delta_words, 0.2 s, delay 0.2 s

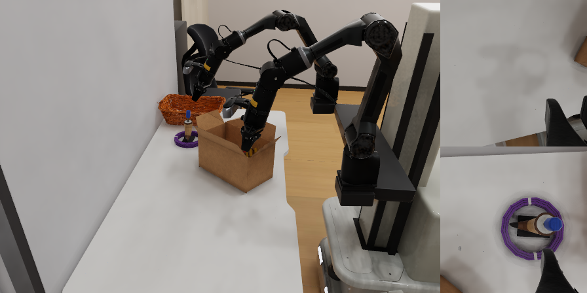R -99 549 1392, -45 89 8, 15 -1 99, 36. L 75 501 898, -24 97 8, 32 0 95, 23. Camera 758, 0 49 87, 100 0 0

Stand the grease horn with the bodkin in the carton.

R left 8 down 5 away 6 cw 2 tipleft 1 open 1 L right 0 tipaway 0 open 1
